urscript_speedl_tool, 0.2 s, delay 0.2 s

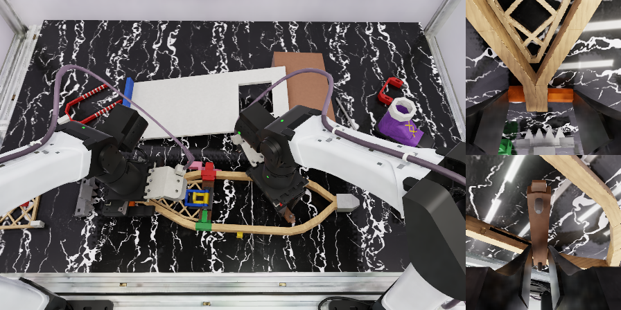R 113 681 224, 1 100 -2, 81 0 58, 17. L -205 703 251, 23 97 -2, -8 0 -100, 71. Camera 724, 1 89 45, 100 -1 0

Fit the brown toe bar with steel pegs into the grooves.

speedl(in_tool([0.003, 0.001, 0.021, 0.00, 0.00, 0.00]), a=5) # right
rq_move(253) # right
speedl(in_tool([0.000, 0.000, 0.000, 0.00, 0.00, 0.00]), a=5) # left
rq_move(92) # left
